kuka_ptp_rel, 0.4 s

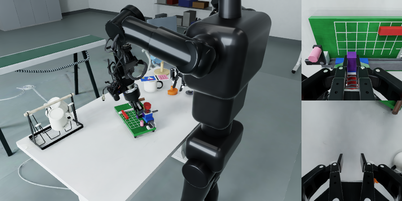R joints 85 -47 -25 114 55 -35 -11, 279 -188 112, 14 23 -96, 99 -6 13, 41. L joints -102 6 55 -78 -69 -5 31, 322 98 76, -10 -24 -97, 90 -44 1, 16. Camera -257 801 704, 50 -69 -52, -81 -59 0

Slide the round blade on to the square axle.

R: PTP_REL {A1 6.52, A2 2.82, A3 -6.49, A4 -1.06, A5 -1.18, A6 -3.76, A7 -3.55}
R: GRIP(40.1)
L: GRIP(0.0)
